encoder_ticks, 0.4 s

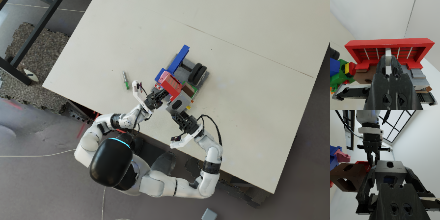R joints -32 -72 8 0 -34 -54 -22, 271 -94 328, 29 92 25, -49 -9 87, 68. L joints -45 15 -43 -18 -92 -26 24, 349 -46 313, 80 -47 38, -47 -9 88, 12. Camera 27 -169 1398, 21 9 -97, 41 -91 0
1689,1233,2142,2044,1656,1429,1797,68,1537,2213,1558,1844,999,1748,2326,12

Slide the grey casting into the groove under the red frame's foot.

1660,1239,2156,2078,1650,1409,1795,28,1537,2213,1558,1843,999,1748,2327,0
